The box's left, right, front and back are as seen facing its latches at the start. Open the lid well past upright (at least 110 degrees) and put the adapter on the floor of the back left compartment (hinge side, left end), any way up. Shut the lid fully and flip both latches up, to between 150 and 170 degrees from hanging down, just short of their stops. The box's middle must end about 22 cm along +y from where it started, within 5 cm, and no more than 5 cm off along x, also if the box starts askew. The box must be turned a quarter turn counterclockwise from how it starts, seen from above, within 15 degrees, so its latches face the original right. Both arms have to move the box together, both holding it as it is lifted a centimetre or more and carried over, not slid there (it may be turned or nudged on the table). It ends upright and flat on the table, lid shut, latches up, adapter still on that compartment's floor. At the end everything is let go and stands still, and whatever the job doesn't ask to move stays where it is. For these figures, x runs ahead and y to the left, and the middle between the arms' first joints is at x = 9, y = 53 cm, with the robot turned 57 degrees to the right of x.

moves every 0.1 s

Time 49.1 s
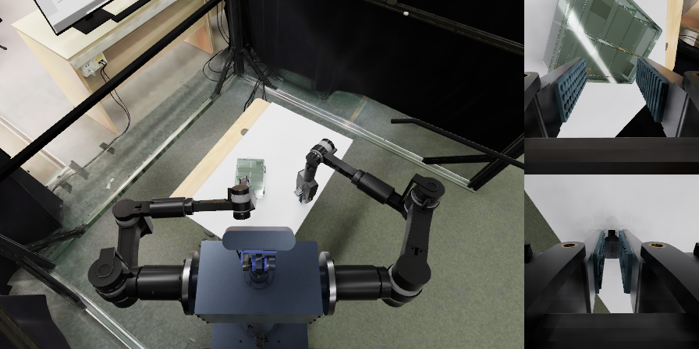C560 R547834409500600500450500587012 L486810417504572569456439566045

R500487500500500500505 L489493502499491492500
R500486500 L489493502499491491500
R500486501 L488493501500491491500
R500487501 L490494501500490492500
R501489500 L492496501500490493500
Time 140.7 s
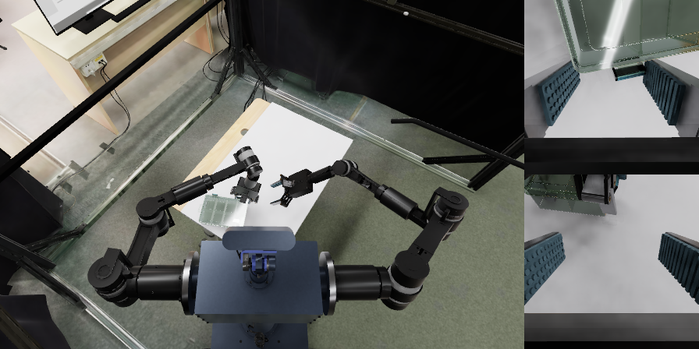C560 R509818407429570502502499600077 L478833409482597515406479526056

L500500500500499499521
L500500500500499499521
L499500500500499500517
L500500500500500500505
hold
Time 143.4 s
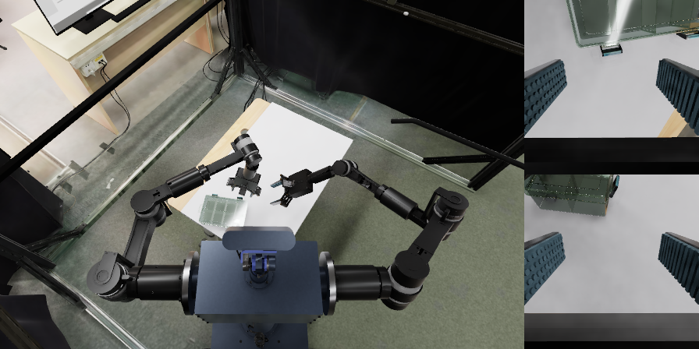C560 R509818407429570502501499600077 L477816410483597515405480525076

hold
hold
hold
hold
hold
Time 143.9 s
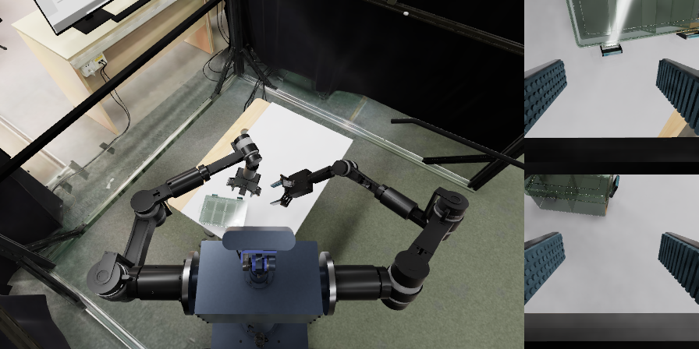C560 R509818407429570502501499600077 L477816410483597515405480525076

hold
hold
hold
hold
hold
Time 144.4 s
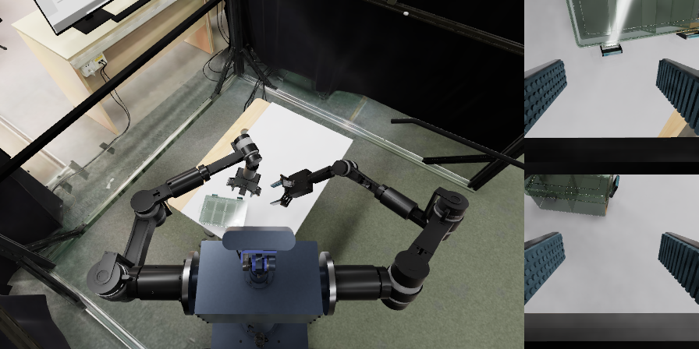C560 R509818407429570502501499600077 L477816410483597515405480525076

done
